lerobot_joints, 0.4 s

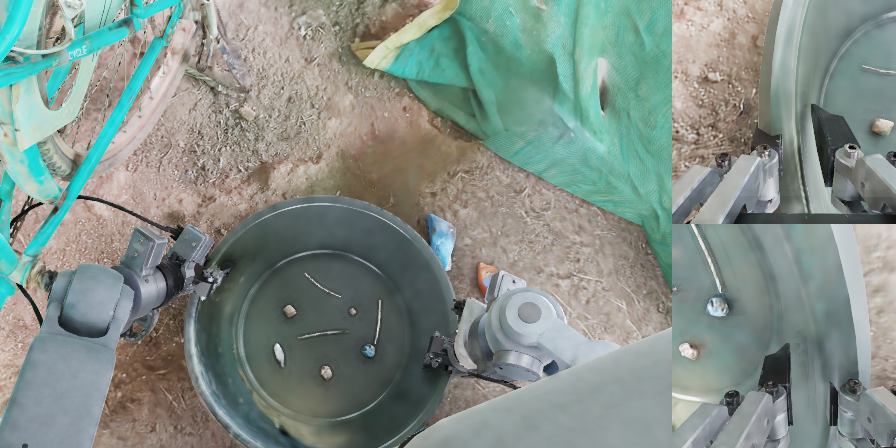R joints -91 68 9 111 102 -25 64, 153 -102 83, 1 28 -96, -64 -74 -22, 16. L joints 47 -49 13 -77 -20 30 39, 422 144 93, 18 -54 -82, -80 -57 20, 18. Camera 120 68 1195, 26 -10 -96, -35 -94 0
{"right_j1.pos": -91.4, "right_j2.pos": 67.6, "right_j3.pos": 8.8, "right_j4.pos": 111.1, "right_j5.pos": 101.5, "right_j6.pos": -25.1, "right_j7.pos": 64.3, "right_grip.pos": 16, "left_j1.pos": 47.2, "left_j2.pos": -49.2, "left_j3.pos": 12.9, "left_j4.pos": -77.5, "left_j5.pos": -20.3, "left_j6.pos": 29.9, "left_j7.pos": 38.8, "left_grip.pos": 18}

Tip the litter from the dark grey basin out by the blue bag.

{"right_j1.pos": -91.5, "right_j2.pos": 67.4, "right_j3.pos": 9.3, "right_j4.pos": 112.4, "right_j5.pos": 102.8, "right_j6.pos": -25.3, "right_j7.pos": 65.5, "right_grip.pos": 0, "left_j1.pos": 47.2, "left_j2.pos": -48.6, "left_j3.pos": 12.8, "left_j4.pos": -78.9, "left_j5.pos": -20.8, "left_j6.pos": 30.5, "left_j7.pos": 39.1, "left_grip.pos": 0}
